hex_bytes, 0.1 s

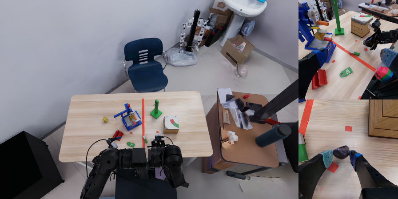R 59 1328 402, -6 66 74, 100 -1 9, 29. L -168 1135 318, 73 24 65, 66 4 -75, 94. Camera 1368, 0 87 50, 100 0 0

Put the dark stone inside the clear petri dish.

79B80283C8037DC7FBFFF800800800800800800000
